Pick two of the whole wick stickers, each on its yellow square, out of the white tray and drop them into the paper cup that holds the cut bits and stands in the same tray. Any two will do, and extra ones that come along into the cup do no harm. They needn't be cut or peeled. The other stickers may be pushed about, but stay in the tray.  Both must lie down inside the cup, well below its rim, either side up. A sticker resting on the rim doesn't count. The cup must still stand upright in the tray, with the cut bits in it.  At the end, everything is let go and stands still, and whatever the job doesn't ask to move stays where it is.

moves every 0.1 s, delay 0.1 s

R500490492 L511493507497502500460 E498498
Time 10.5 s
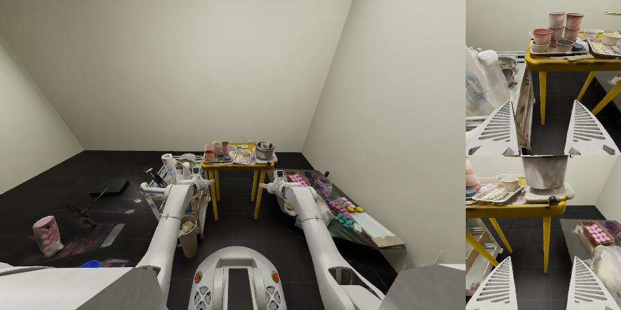C533 R564665409498563577600501502119e555602262 L455663411502563578600499498119e442602264 E500533

R500480483 L522485514495503501460
R500486483 L520484515497503500460
R500487482 L518484515496502501478
R500482480 L523484516494503501488
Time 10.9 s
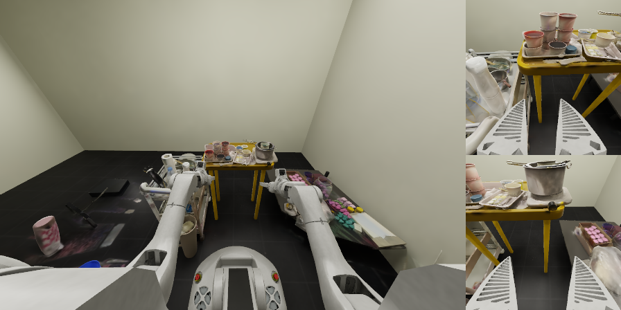C533 R564658405498563578600501502119e555603259 L461659414504567574600499495060e444599272 E500533

R500487484 L518483515497503500500
R500488484 L516484515497503501500
R500485482 L520486513495503501500
R500486483 L519484515496502501500
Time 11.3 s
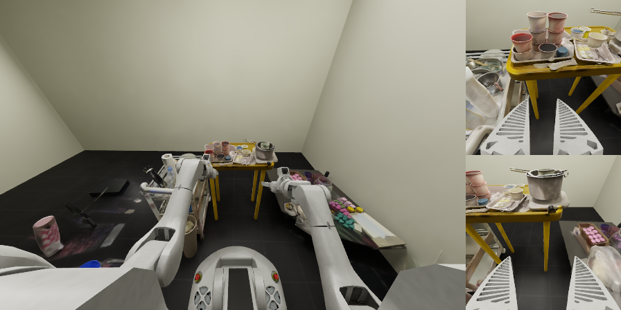C533 R564651399498563578600501502119e555603255 L469654419507572569600499490053e446594283 E500533

R500494489 L509489510
R500495491 L508491507499501500500
R500494491 L508493506498502500500
R500494491 L509492507
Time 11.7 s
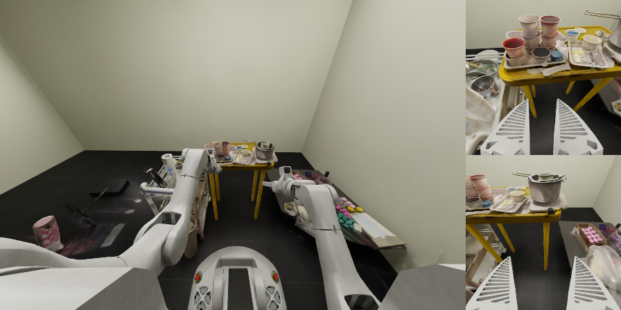C533 R564647395498563578600501502119e555603253 L474650422508575566599499488053e448590291 E500533

R500495492 L508493506498501501500
R500497493 L508495504
R500498494 L506495504499501500500
R500499495 L504497503
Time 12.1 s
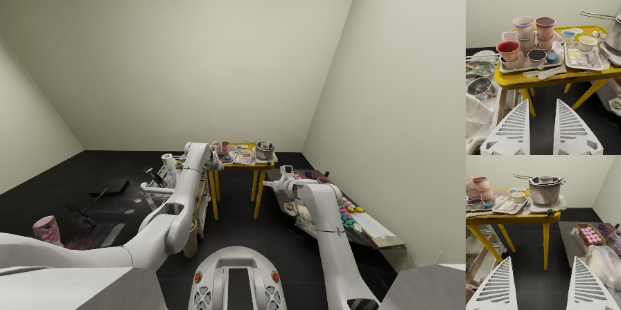C533 R565644393498563578600501502119e555604251 L477648424509576564599499487053e449586296 E500533

R500499495 L504497503
R500499495 L505497503499501500500
R500499495 L505497503
R500499496 L504497502
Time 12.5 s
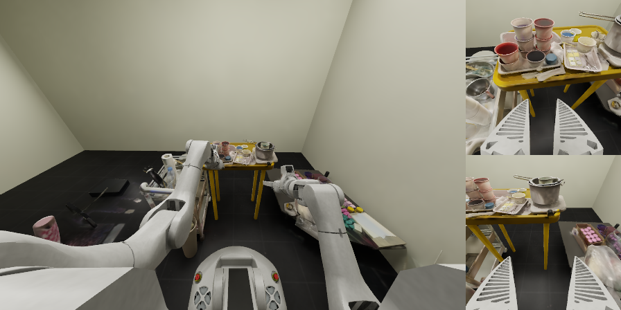C533 R565643392498563578600501502119e555604251 L478647425509577563599499486053e450585298 E500533

R500501497 L503499500
R500502498 L502500500e497497503
R500502498 L502500500e497497503
R500502498
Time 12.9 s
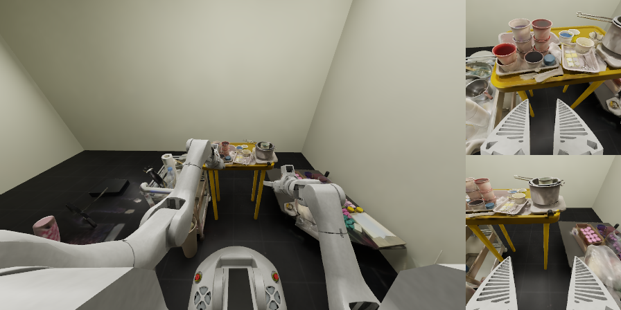C533 R565642391498563578600501502119e555604251 L479646426510577563599499486053e449584298 E500533

R500502498
hold
hold
hold
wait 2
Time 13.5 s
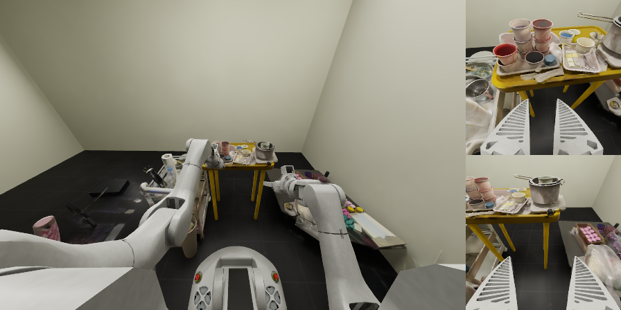C533 R565643391498563577600501502119e555604251 L479646426510577563599499486053e449584299 E500533

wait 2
B503497501
B507493501
B511490500
B514487500
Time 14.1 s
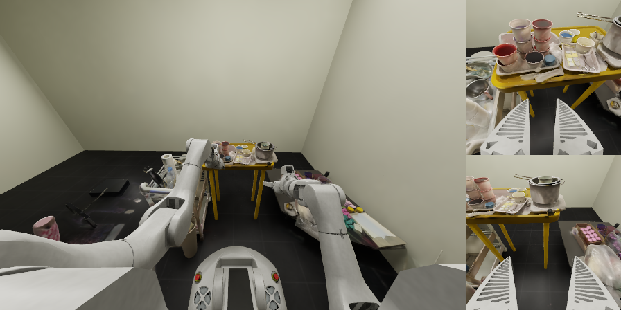C533 R565643391498563577600501502119e555604251 L479646426510577563599499486053e449584299 E500533

B515486500
B516485500
B516485500
B516485500
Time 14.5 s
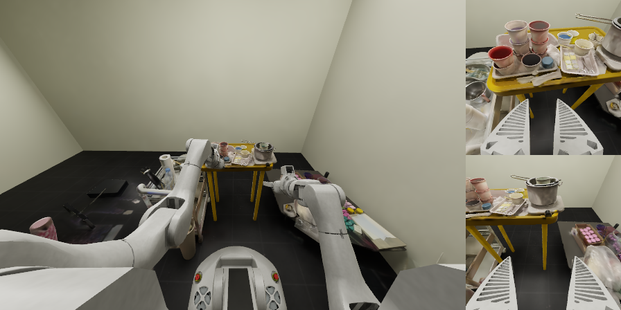C532 R563645392498563577600501502119e555606252 L478648427510577563599499486053e448586300 E500533

B516485500
B516485500
B516485500
B516485500
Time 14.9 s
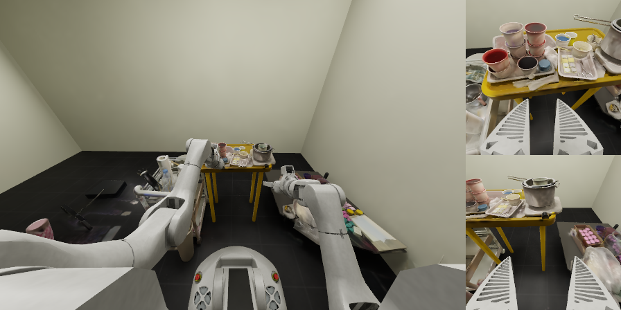C534 R563646391498563577600501502119e554606250 L477649425509577563599499486053e448587298 E500533

B516485500
B516485500
B516485500
B516485500
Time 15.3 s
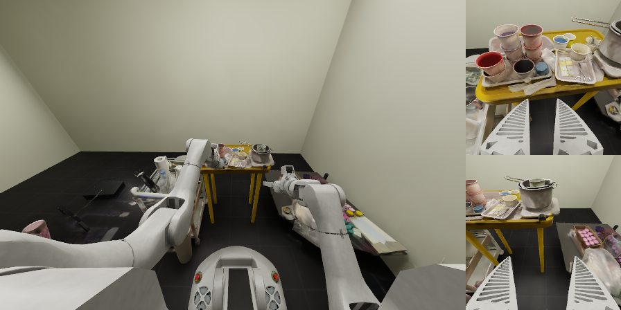C533 R562642392498563577600501502119e553603252 L477645427510577563599499486053e447583300 E500533

B516485500
B516485500
B516485500
B516485500
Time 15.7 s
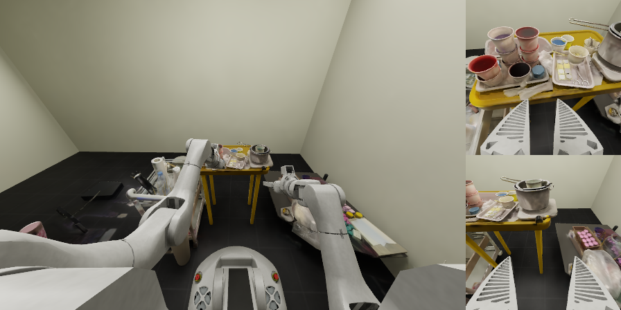C533 R561641391499563577600501500119e550602251 L476645427511577563599499484053e444583301 E500533

B516485500
B516485500
B516485500
B516485500
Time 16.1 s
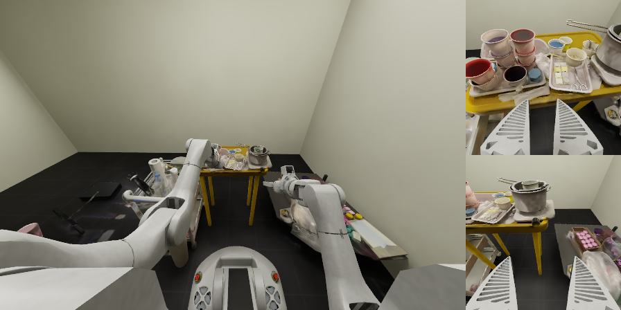C533 R559640388499563577600501501119e549601248 L473643423510577563599499485053e443581296 E500533

B516485500
B516485500
B516485500
B516484500
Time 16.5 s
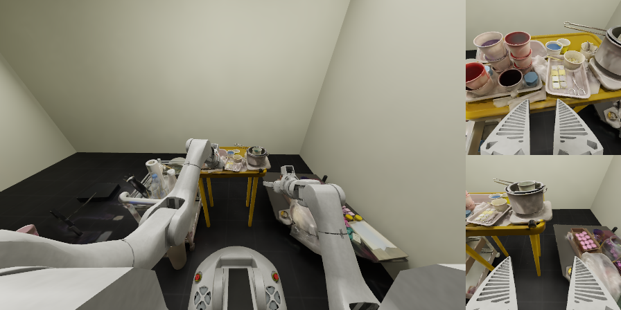C533 R561645395499563577600501501119e551606255 L476649430510577563599499485053e445587303 E500533

B516484500
B516484500
B517485500
B517485500
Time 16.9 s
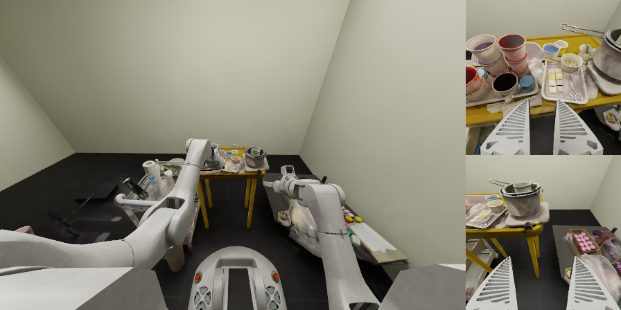C534 R562642388499563577600501501119e552603248 L477645423510577563599499485053e446583296 E500533

B517485500
B516485500
B516485500
B516485500
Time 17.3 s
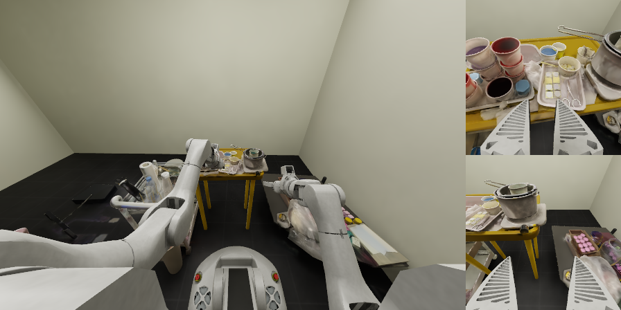C533 R562640390499563577600501501119e552601250 L477644426510577563599499485053e446582299 E500533

B516485500
B516485500
B516485500
B516485500
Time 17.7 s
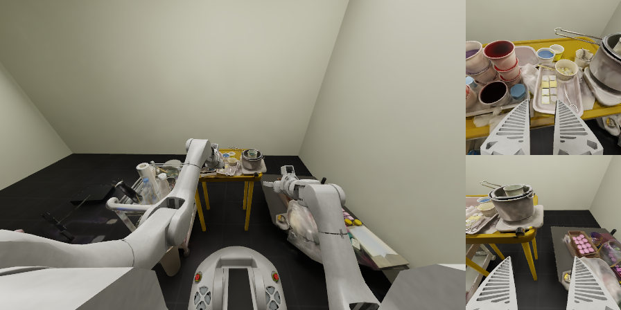C533 R563643392498563577600501502119e554604252 L478646427510577563599499486053e448584299 E500533

B516485500
B516485500
B516485500
B513488500
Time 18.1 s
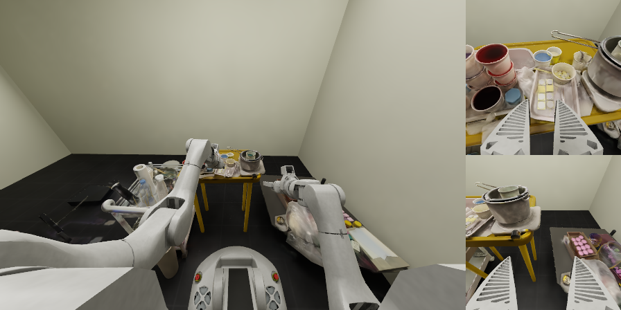C533 R561642391499563577600501501119e551603250 L476645426510577563599499485053e445583299 E500533

B509491500
B506495500
hold
hold
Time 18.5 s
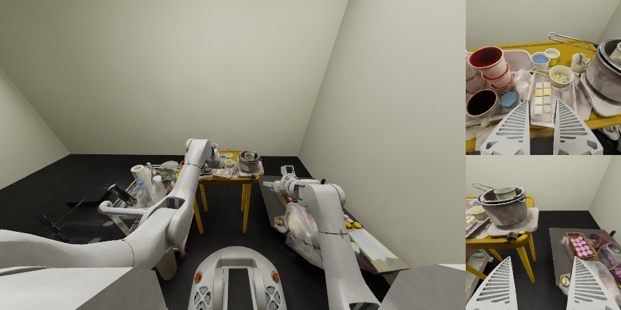C533 R562644388499563577600501500119e551605248 L476647424510577563599499485053e445585297 E500533

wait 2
L500509503499500501500
L500518505
L500512505
L500510503
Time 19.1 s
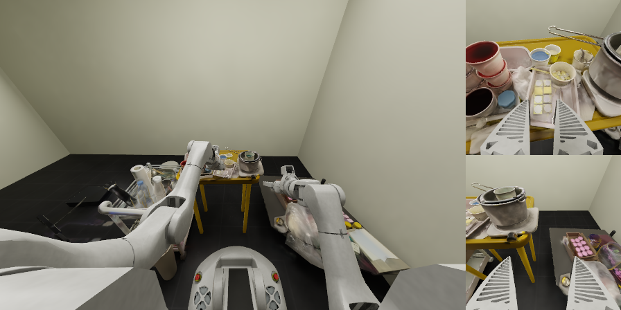C533 R563643391499563577600501501119e552604251 L478651427510578562599500485053e447583301 E500533

L500511503
L499512501
L499511500
L500508500
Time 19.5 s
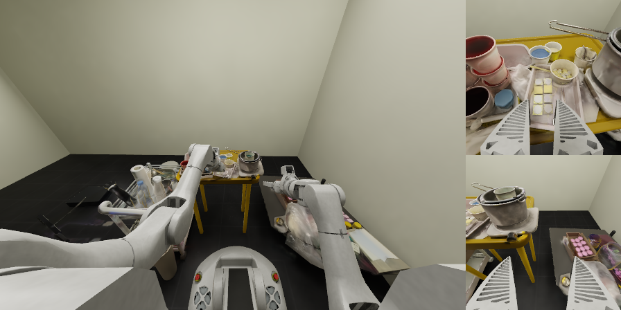C533 R563643391499563577600501501119e552604251 L478654428510578562599500485053e447584301 E500533

L500507500
L500506499
L500507499
L500507499
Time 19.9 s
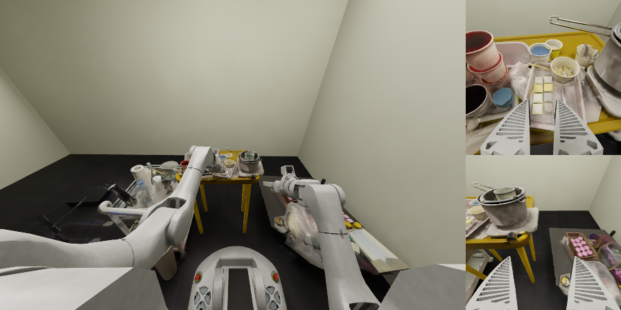C533 R563643391499563577600501501119e552604251 L478656429510578562599500485053e446584300 E500533

L500505499
L500504500e495498502
L500505500e495498502
L496503501500500501495
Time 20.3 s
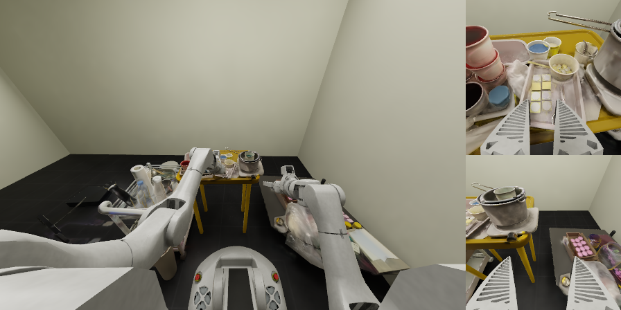C533 R563643391499563577600501501119e552604251 L479659428510578562599500484053e446584300 E500533

L498500501500500500495
L499500500500500500494
L500500500500500500494
L500500500500500500494
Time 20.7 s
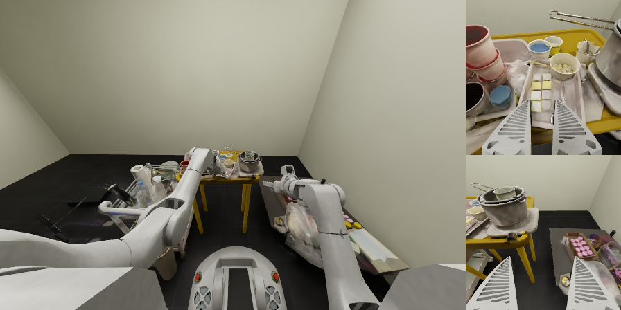C533 R563643391499563577600501501119e552604251 L478659428510578562599500484046e445584300 E500533

L500500500500500500494
L500500500500500500494
L500500500500500500494
L500500500500500500495
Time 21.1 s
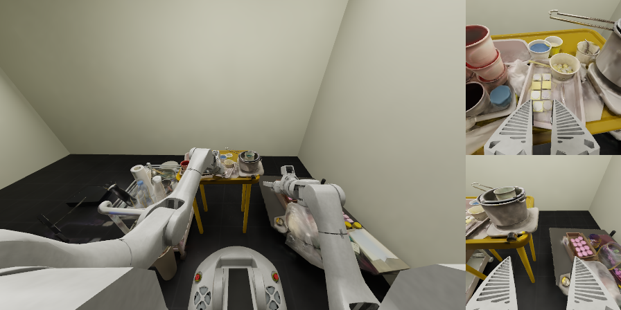C533 R563643391499563577600501501119e552604251 L478659428510578562599500484040e445584300 E500533

L500500500500500500495
L500500500500500500507
hold
hold
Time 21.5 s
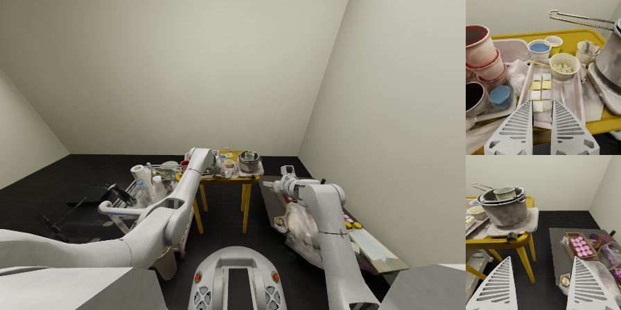C533 R563643391499563577600501501119e552604251 L478659428510578562599500484039e445583301 E500533

hold
L502483503
L504465505501501500500
L511461517503501499500
L517469524503501499500
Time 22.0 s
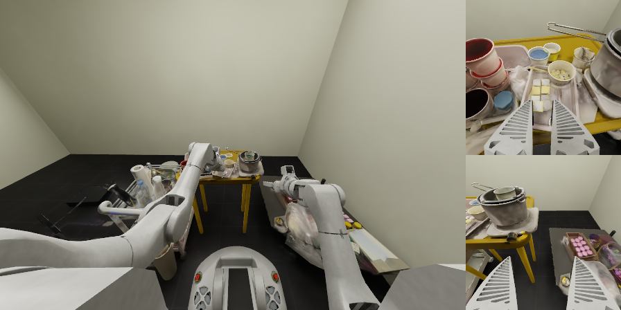C533 R563643391499563577600501501119e552604251 L479651430510578562599500484039e446581303 E500533

L521483528503501499500
L521492528503502499500
L518498523
L511497514
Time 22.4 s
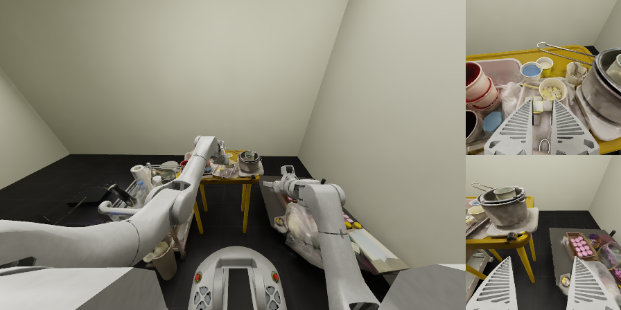C533 R563643391499563577600501501119e552604251 L486647439512576564598499482039e449574310 E500533

L510496512502501500500
L509498513
L509499512
L508498510502500500500
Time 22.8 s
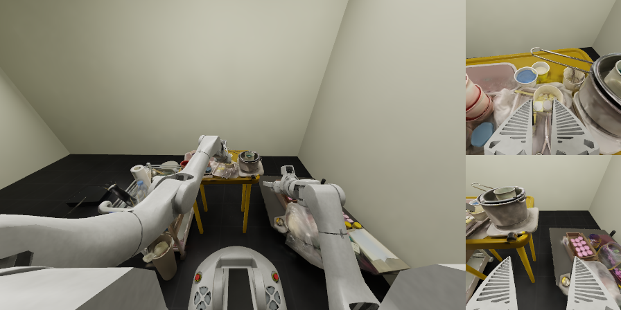C533 R563643391499563577600501501119e552604251 L490647444513575565598499481039e450569313 E500533

L506497509
L504498507e498489507
L503497507e497489507
L498498508
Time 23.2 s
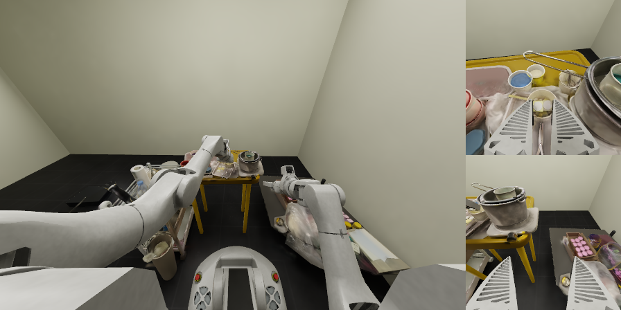C533 R563643391499563577600501501119e552604251 L494647446514574566598499480039e451565316 E500533

L501498507501500500500
L504498506
L504498504
L503497503
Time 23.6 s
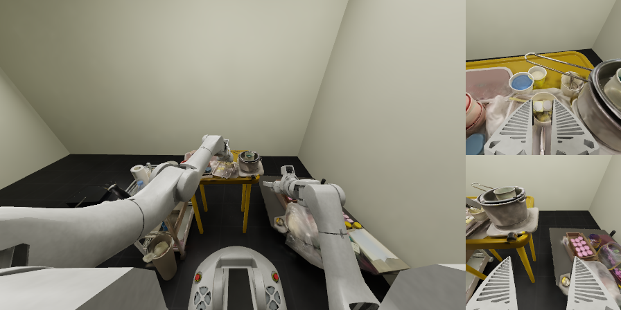C533 R563643391499563577600501501119e552604251 L493647448513574566598500481039e452561318 E500533

L502497502
L502498501
L502499501
L502499501
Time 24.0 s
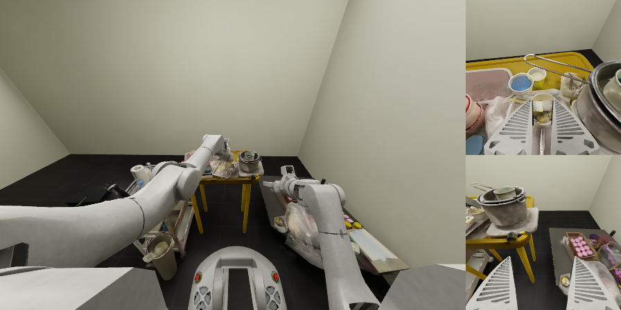C533 R563643391499563577600501501119e552604251 L493647449513574566598500481039e452561318 E500533

hold
hold
hold
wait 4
L500500500500501500514
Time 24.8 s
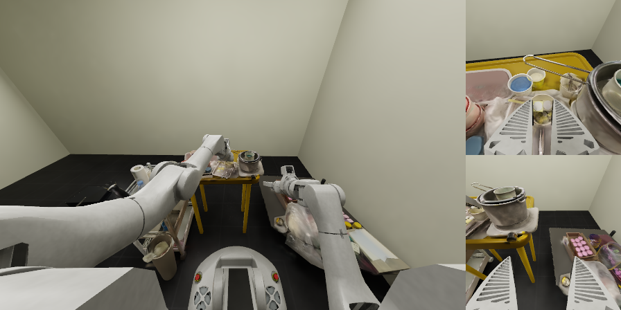C533 R563643391499563577600501501119e552604251 L494647449513574566598500481039e452560318 E500533

L500500500500501500514
L497500500500500500509
hold
hold
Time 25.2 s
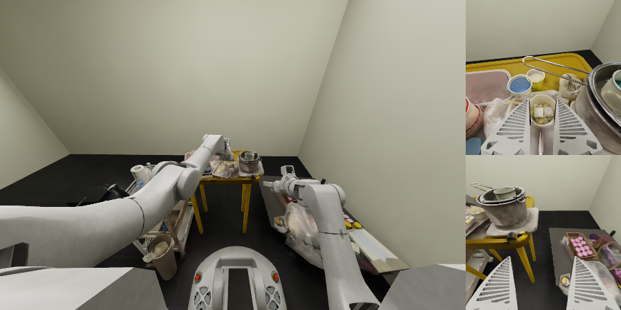C533 R563643391499563577600501501119e552604251 L494646449514573567598500480052e452560318 E500533

L499503498
L500502499
L500490496500500500514
L499478492500500500514
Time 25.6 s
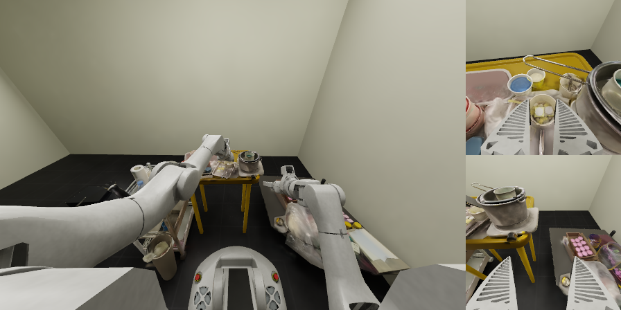C533 R563643391499563577600501501119e552604251 L494646449514574566598500480055e451561318 E500533

L496470485500499500516
L496468478500500500511
L499481484500500500506
L499496494
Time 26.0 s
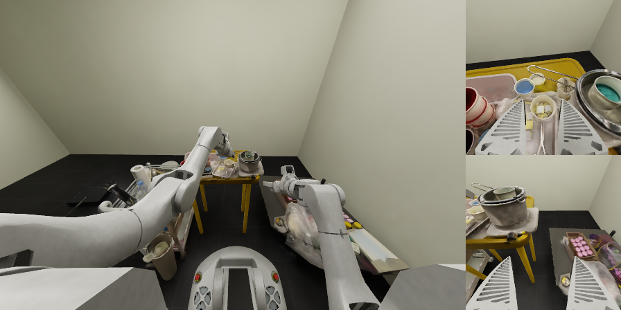C533 R563643391499563577600501501119e552604251 L493634443513573567598500480073e450568314 E500533

L501502498
hold
hold
hold
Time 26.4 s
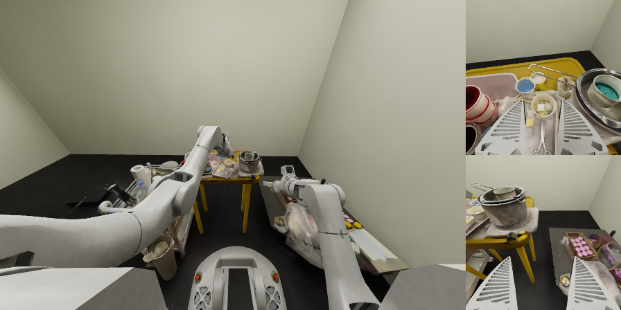C533 R563643391499563577600501501119e552604251 L492634442513573567598501480074e450569313 E500533

hold
hold
hold
hold
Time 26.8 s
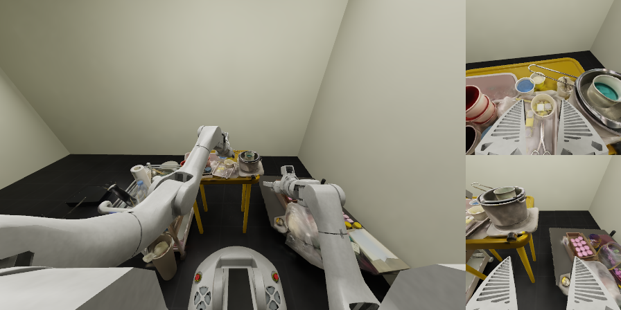C533 R563643391499563577600501501119e552604251 L493634442513573567598500480074e450569313 E500533

hold
hold
hold
hold
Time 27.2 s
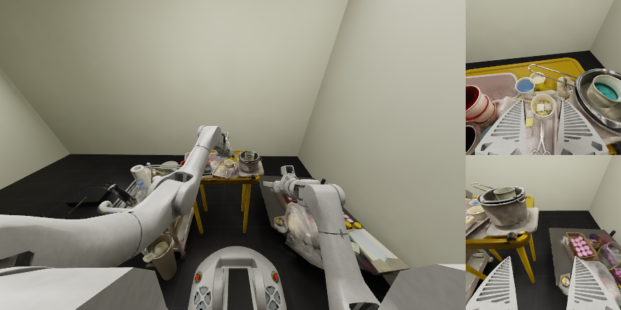C533 R563643391499563577600501501119e552604251 L493634442513573567598500480074e450569313 E500533

hold
hold
hold
hold
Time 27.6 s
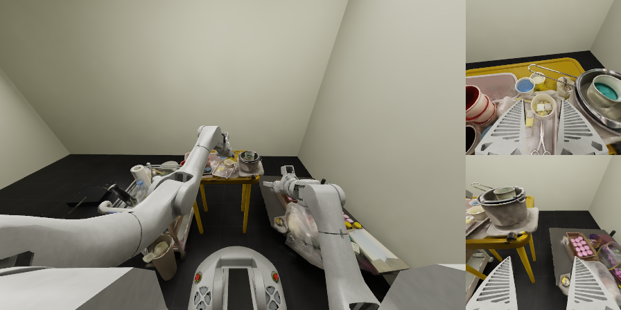C533 R563643391499563577600501501119e552604251 L493634442513573567598500480074e450569313 E500533

done
